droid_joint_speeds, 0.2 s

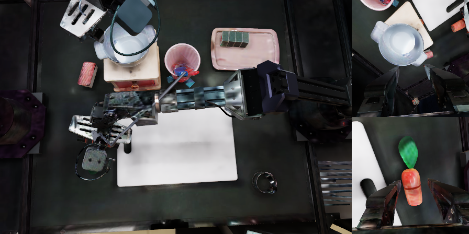R joints 1 59 -53 19 58 -86, -71 208 40, -29 42 -86, 23 90 36, 53. L joints 23 5 -9 2 94 56, 162 122 243, -1 0 -100, -84 54 1, 47. Camera -118 -9 699, 17 -2 -99, -5 -100 1

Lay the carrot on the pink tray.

[-0.01, 0.00, 0.02, 0.00, -0.02, -0.03, 0.58, 0.00, 0.00, 0.00, 0.00, 0.00, 0.00, 0.22]
